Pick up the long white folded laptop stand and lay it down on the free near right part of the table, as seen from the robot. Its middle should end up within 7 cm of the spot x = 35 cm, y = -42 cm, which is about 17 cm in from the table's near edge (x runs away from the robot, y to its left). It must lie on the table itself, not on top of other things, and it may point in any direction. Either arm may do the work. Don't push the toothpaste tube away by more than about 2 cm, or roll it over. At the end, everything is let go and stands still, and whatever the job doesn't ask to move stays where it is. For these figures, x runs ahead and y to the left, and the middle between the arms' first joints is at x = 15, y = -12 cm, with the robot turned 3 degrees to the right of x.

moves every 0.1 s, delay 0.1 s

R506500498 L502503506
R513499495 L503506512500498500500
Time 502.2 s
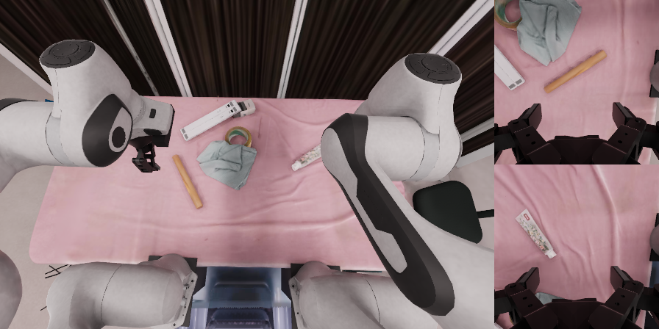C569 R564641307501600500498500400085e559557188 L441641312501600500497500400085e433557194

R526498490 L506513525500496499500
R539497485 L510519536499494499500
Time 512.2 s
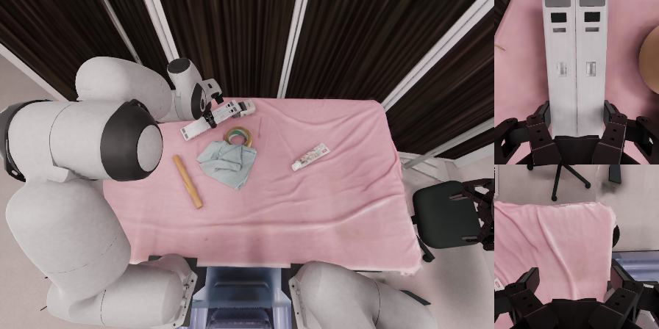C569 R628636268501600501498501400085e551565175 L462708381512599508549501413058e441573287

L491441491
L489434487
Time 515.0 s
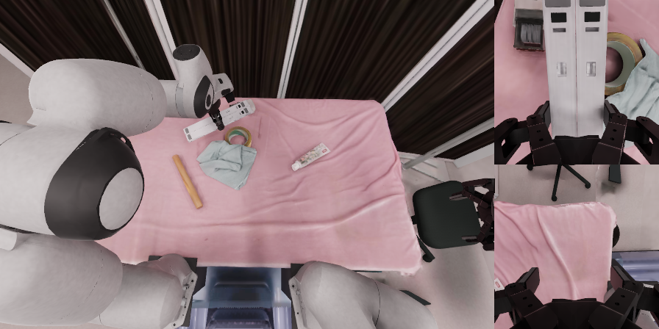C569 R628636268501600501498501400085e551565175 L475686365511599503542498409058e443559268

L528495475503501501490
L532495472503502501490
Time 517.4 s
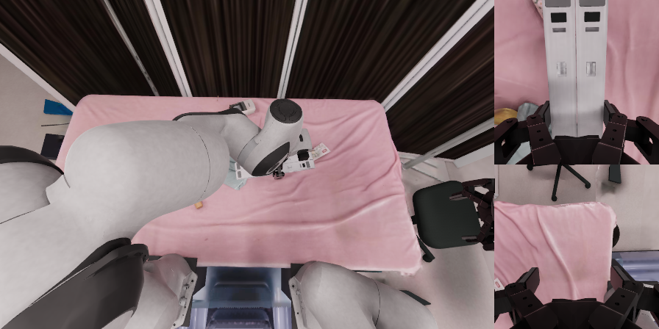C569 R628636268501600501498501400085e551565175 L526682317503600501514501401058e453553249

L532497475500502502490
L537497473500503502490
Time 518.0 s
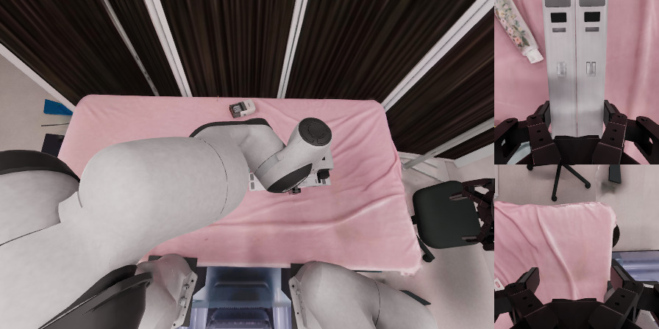C569 R628636268501600501498501400085e551565175 L537681305501600502507502400058e455553247

L536504478
L538506477498501501490
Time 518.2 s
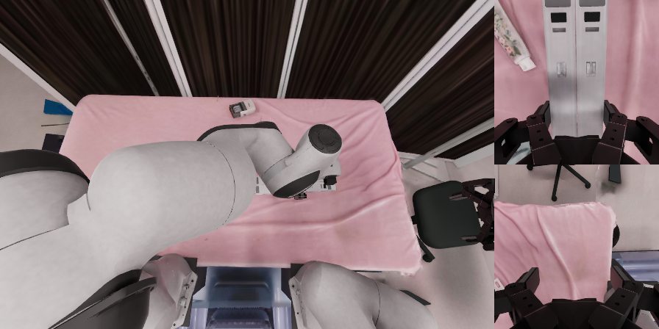C569 R628636268501600501498501400085e551565175 L541681301501600502505502400058e457554247

L539507476498501501490
L543508473499502501490
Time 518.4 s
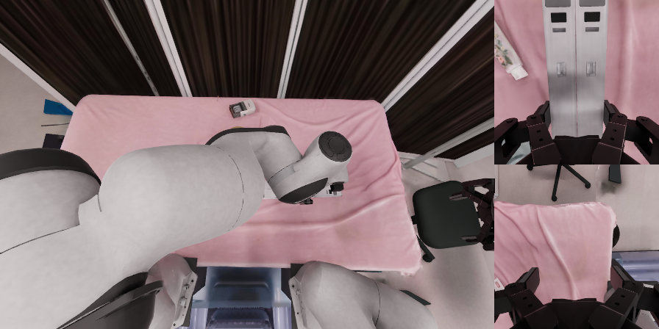C569 R628636268501600501498501400085e551565175 L545681297500600502504502400058e458554248

L538507478
L539511477
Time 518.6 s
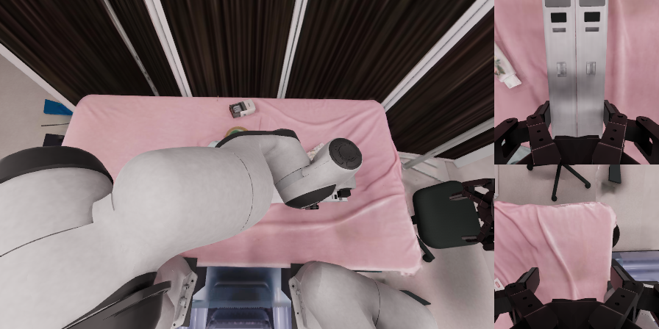C569 R628636268501600501498501400085e551565175 L550682293500600502502502400058e460555249

L539515476498499501490
L542519474
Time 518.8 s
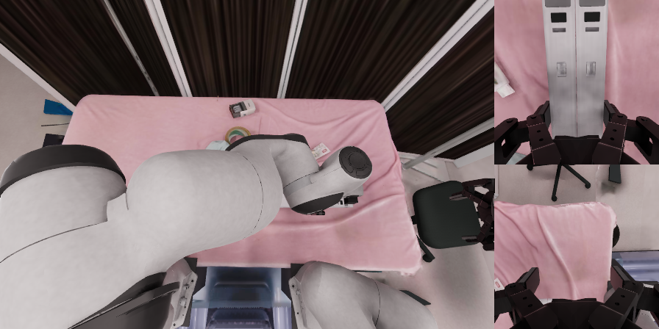C569 R628636268501600501498501400085e551565175 L554683289500600502500502400058e463556250

L536517479498499501490
L535524480
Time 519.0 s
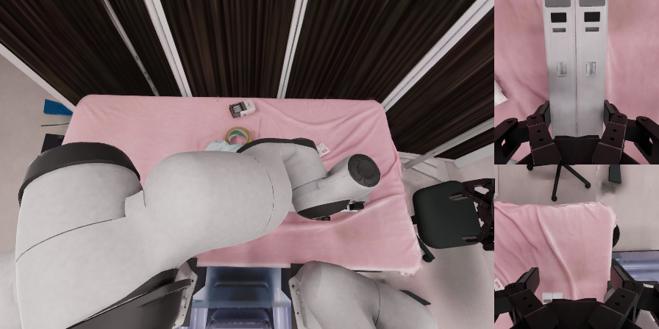C569 R628636268501600501498501400085e551565175 L558685285499600502500502400058e465558251

L534530481
L535536480
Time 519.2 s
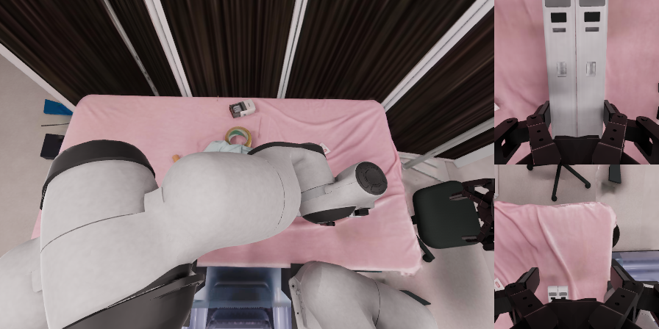C569 R628636268501600501498501400085e551565175 L561688282498600501499501400058e468559253

L533543483
L530545488499498498490
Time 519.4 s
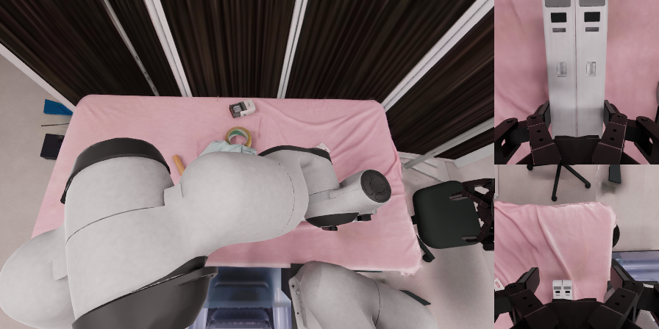C569 R628636268501600501498501400085e551565175 L563692279497600501499501400058e472562254

L526542494499498497490
L522538498500497497490
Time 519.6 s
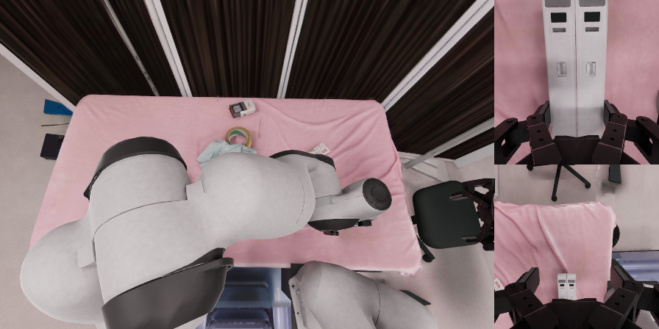C569 R628636268501600501498501400085e551565175 L566698277496600500499500400058e475565257

L519532501500497497490
L518526501500497497490
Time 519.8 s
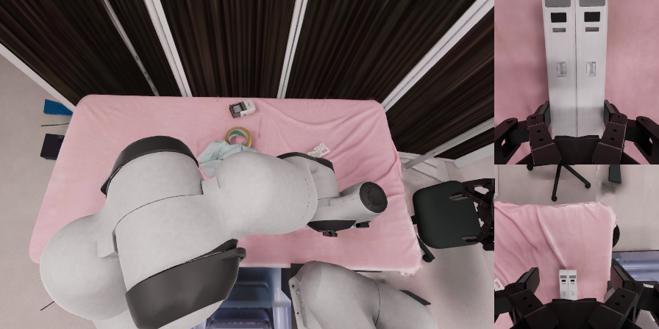C569 R628636268501600501498501400085e551565175 L566703276496600500499500400058e478567258

L517519500500498497490
L517516500500498497490
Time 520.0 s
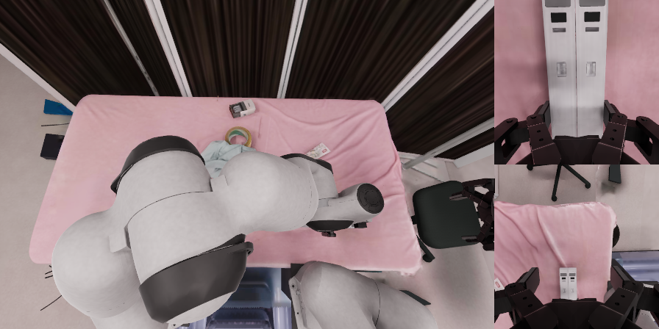C569 R628636268501600501498501400085e551565175 L567706276496600500499500400058e480569259

L516515500500498497490
L516513500500498497490
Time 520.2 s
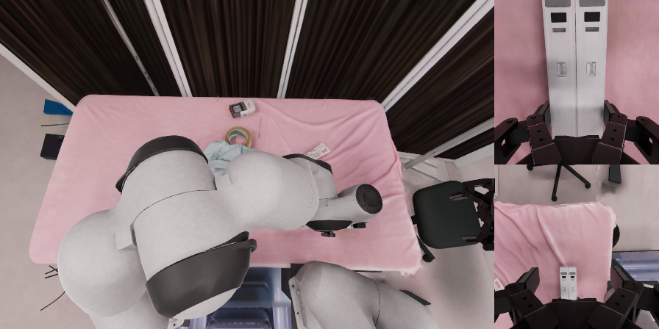C569 R628636268501600501498501400085e551565175 L567708276496600500499500400058e481570260

L515513500500498497490
L515512500501498497490
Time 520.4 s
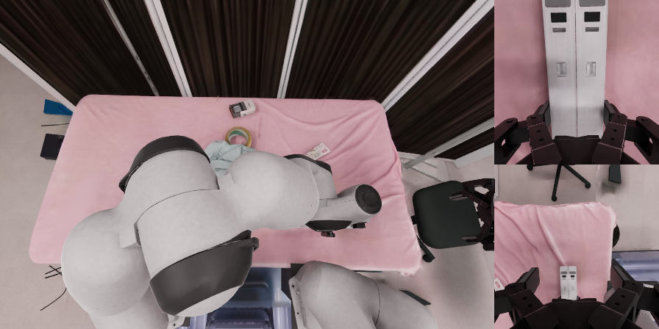C569 R628636268501600501498501400085e551565175 L567709276496600500499500400058e482571260

L515512500501497497490
L515512500500497497490
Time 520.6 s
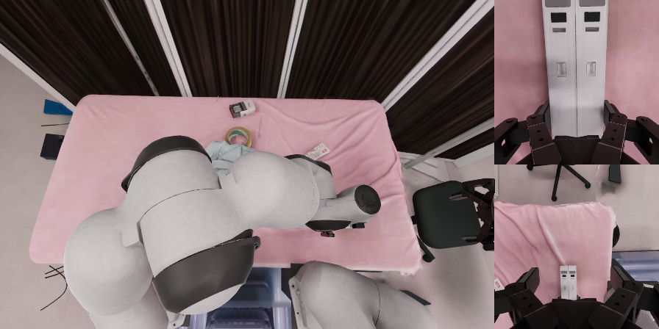C569 R628636268501600501498501400085e551565175 L567710276496600500499500400058e482571261

L515512500500498497490
L514511500500498497490
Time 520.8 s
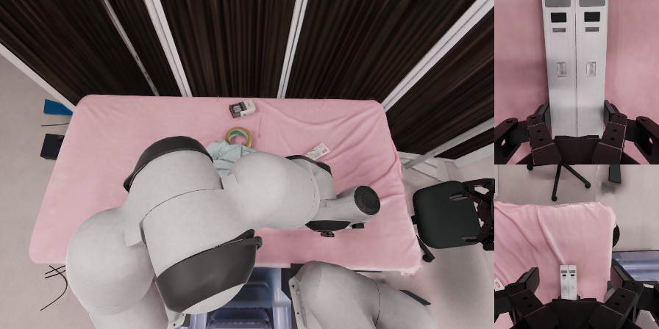C569 R628636268501600501498501400085e551565175 L567711276496600500499500400058e483572261

L514510500500498497490
L514508500500498497490
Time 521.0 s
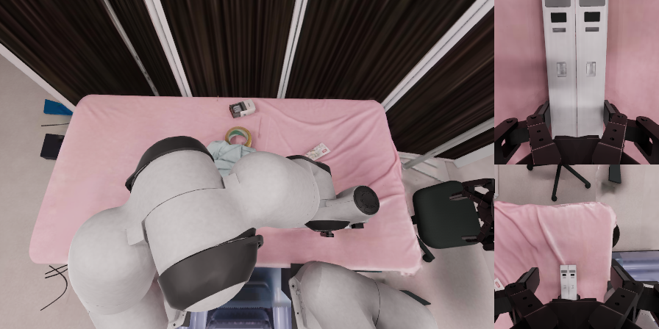C569 R628636268501600501498501400085e551565175 L567712276496600500499500400058e483572261

L515507500500498497490
L514506500500498497490
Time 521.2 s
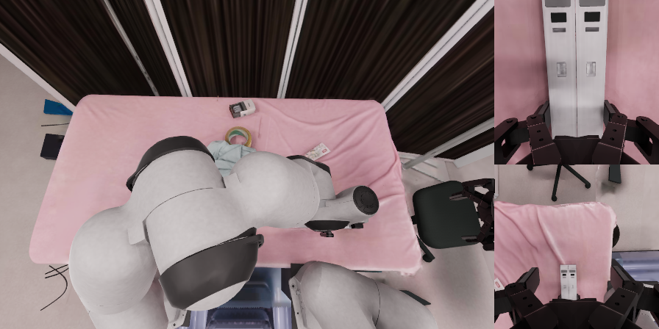C569 R628636268501600500498501400085e551565175 L567712276496600500499500400058e483572261

L514506500500498497490
L512506500500498497490
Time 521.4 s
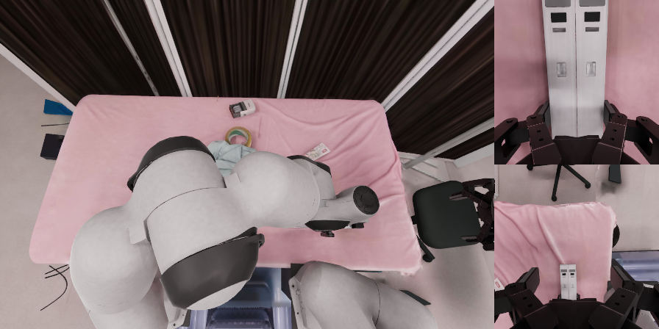C569 R628636268501600500498500400085e551565175 L568712277497600500500500400058e483573261

L508505500
L504503500
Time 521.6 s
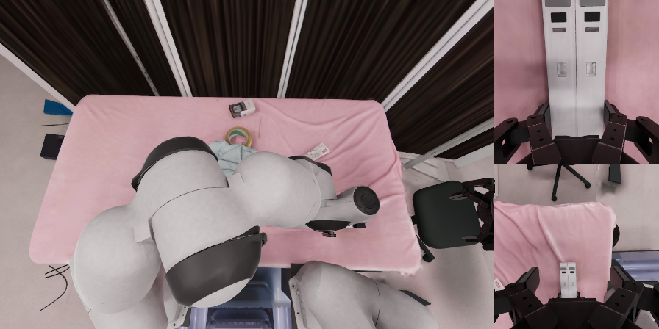C569 R628636268501600500498500400085e551565175 L570713277498600500500500400058e484574262

L501502500
hold
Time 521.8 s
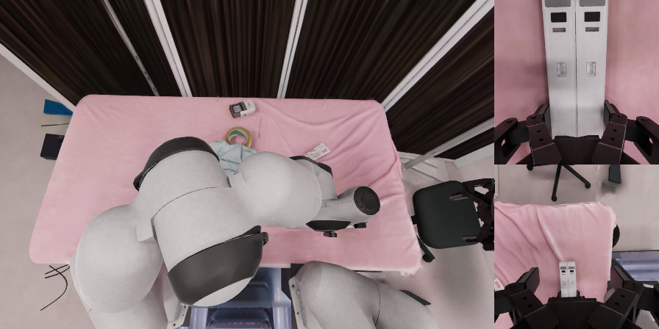C569 R628636268501600500498500400085e551565175 L571713277499600500501500400058e485574262

hold
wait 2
L500501499500500500527
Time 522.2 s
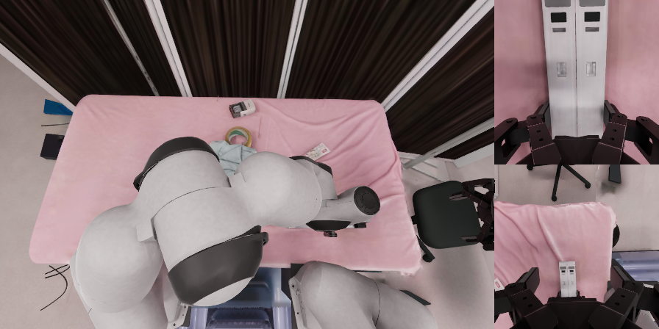C569 R628636268501600500498500400085e551565175 L571713277499600500501500400058e485574262

L500501499500500500527
L500500499500500500527
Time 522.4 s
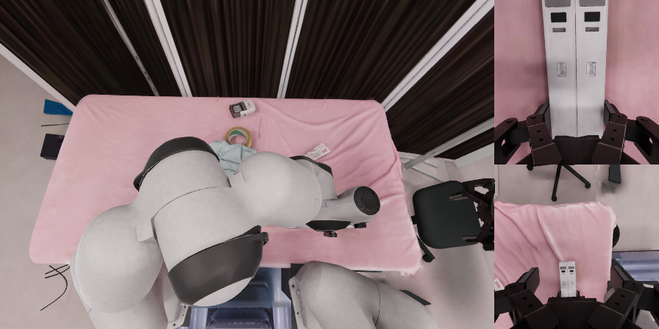C569 R628636268501600500498500400085e551565175 L571713277499600500501500400061e485574262

L499499500500500500520
L499489501501500501511
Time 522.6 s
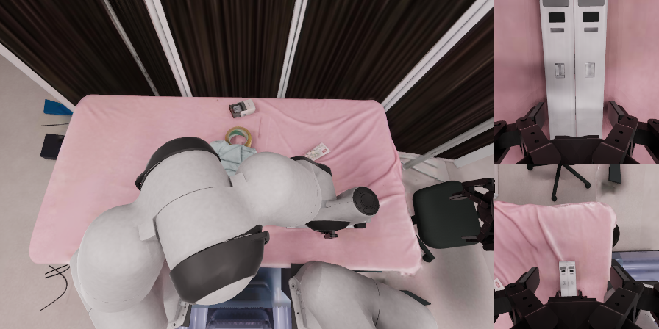C569 R628636268501600500498500400085e551565175 L571714276499600500501500400078e485574262

L499480501
L499458501
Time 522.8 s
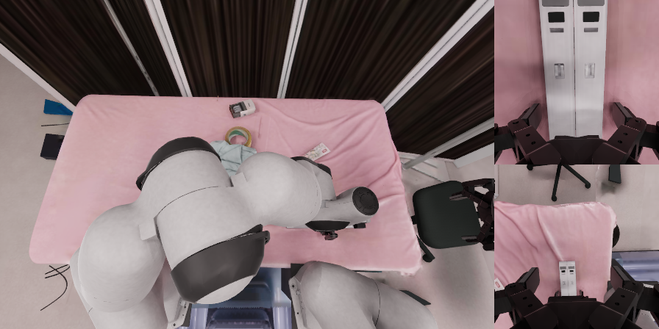C569 R628636268501600500498500400085e551565175 L571714276500600500501500400085e485574262

L496439500
L493423498
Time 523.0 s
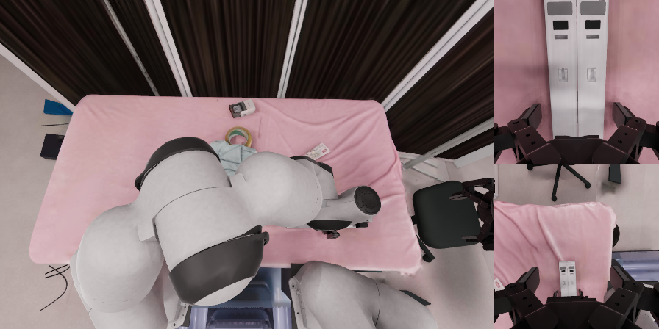C569 R628636268501600500498500400085e551565175 L573711277501600501501501400085e484573261

L490416496
L487435496498501503500
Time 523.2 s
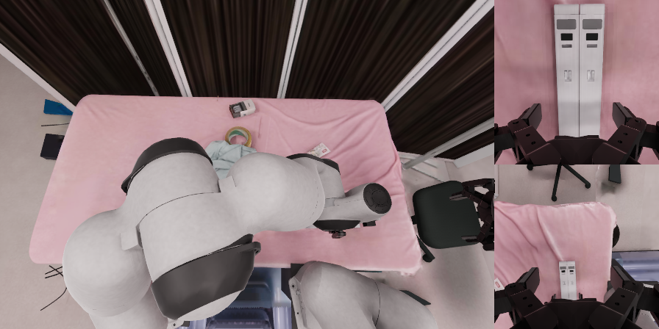C569 R628636268501600500498500400085e551565175 L574702278501600502502502400085e481569259

L484458496498502503500
L483480495497502503500
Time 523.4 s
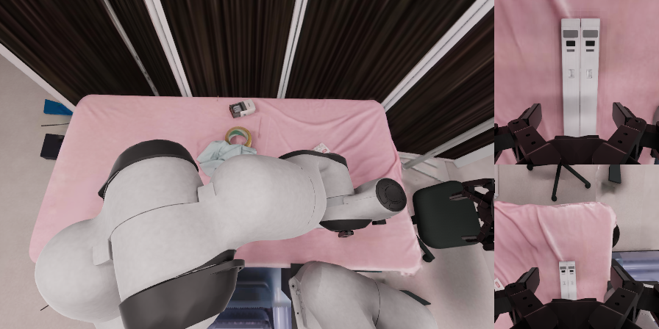C569 R628636268501600500498500400085e551565175 L575692278502600503503503400085e477565256

L483493494496502503500
L483496492496502504500
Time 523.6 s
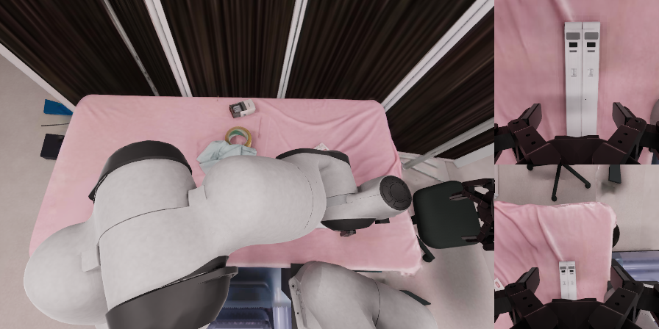C569 R628636268501600500498500400085e551565175 L575690278502600503502503400085e476564255

L484495492496501503500
L487493494498501502500
